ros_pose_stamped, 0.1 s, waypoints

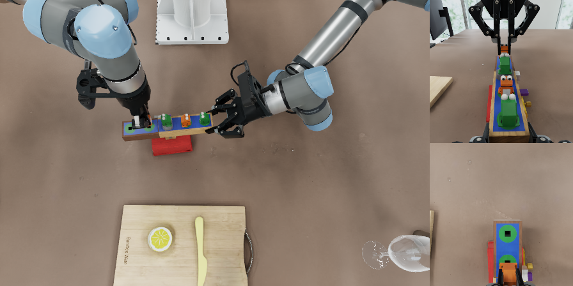R 497 -125 152, -1 4 -100, -100 -6 1, 18. L 484 37 98, 6 -86 -51, -100 -7 -1, 49. Camera 848 10 803, -39 5 -92, 5 100 4
right_pose: {position: {x: 0.4968, y: -0.1251, z: 0.1518}, orientation: {x: -0.729, y: 0.685, z: 0.016, w: 0.011}}
right_gripper: {position: 0.0183}
left_pose: {position: {x: 0.4845, y: 0.0367, z: 0.0978}, orientation: {x: 0.633, y: -0.596, z: 0.365, w: 0.333}}
left_gripper: {position: 0.0490}

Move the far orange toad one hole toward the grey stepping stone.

right_pose: {position: {x: 0.4960, y: -0.1250, z: 0.1469}, orientation: {x: -0.728, y: 0.685, z: 0.012, w: 0.013}}
right_gripper: {position: 0.0003}
left_pose: {position: {x: 0.4844, y: 0.0366, z: 0.0978}, orientation: {x: 0.631, y: -0.595, z: 0.368, w: 0.336}}
left_gripper: {position: 0.0086}
